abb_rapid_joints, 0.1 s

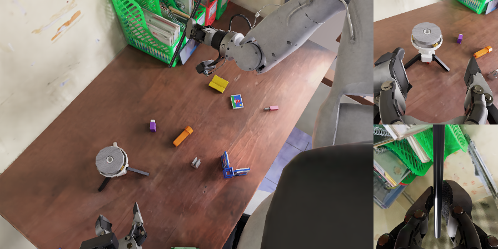R joints 78 -32 -129 -116 -117 16 56, 417 -568 269, 91 -35 -24, 42 73 54, 11. L joints 0 -36 32 -122 11 18 20, 392 22 248, 58 -78 -25, -79 -61 10, 73. Camera 229 -14 903, 12 -34 -93, -94 -34 0
T_ROB_R: MoveAbsJ [78.4,-32.1,-129.2,-115.7,-117.0,15.9,55.7], vmax, fine, tool0;
T_ROB_R: g_MoveTo 10.7;
T_ROB_L: MoveAbsJ [0.3,-35.7,31.5,-121.9,11.1,17.5,19.9], vmax, fine, tool0;
T_ROB_L: g_MoveTo 73.2;

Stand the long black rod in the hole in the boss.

T_ROB_R: MoveAbsJ [88.2,-27.7,-123.5,-119.9,-111.5,22.1,54.4], vmax, fine, tool0;
T_ROB_R: g_MoveTo 0.0;
T_ROB_L: g_MoveTo 74.2;
